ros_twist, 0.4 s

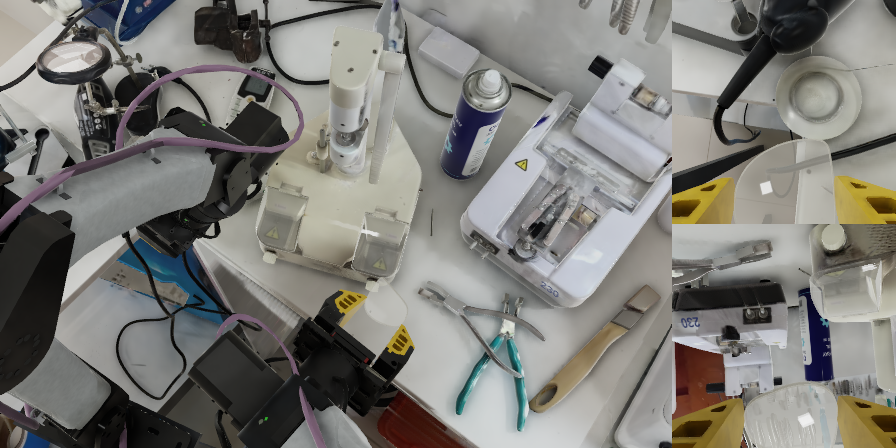R 223 -17 137, 87 -20 -45, 25 97 5, 46. L 261 275 71, 1 53 -85, 99 -11 -6, 50. Camera 46 -47 831, 35 15 -92, 41 -91 0

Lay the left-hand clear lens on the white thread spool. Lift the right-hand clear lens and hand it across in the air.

right_twist: {linear: {x: 0.001, y: -0.001, z: 0.001}, angular: {x: -0.01, y: -0.01, z: 0.01}}
right_gripper: {position: 0.043}
left_twist: {linear: {x: 0.019, y: 0.022, z: -0.011}, angular: {x: 0.02, y: 0.00, z: 0.24}}
left_gripper: {position: 0.047}
